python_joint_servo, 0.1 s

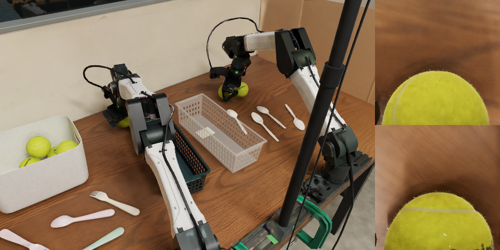R joints -12 145 124 -54 -7 -55, 540 -352 32, 27 6 -96, 66 -74 14, 92. L joints -16 161 150 -45 -2 -20, 632 86 34, 53 -10 -84, 5 -99 15, 92. Camera -193 437 655, 63 -49 -60, -61 -79 1
right.servo_j([-0.207, 2.524, 2.170, -0.947, -0.118, -0.953])
right.gripper.move(0.092)
left.servo_j([-0.286, 2.811, 2.618, -0.788, -0.032, -0.352])
left.gripper.move(0.092)

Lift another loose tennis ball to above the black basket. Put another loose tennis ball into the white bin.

left.servo_j([-0.285, 2.805, 2.613, -0.782, -0.027, -0.351])
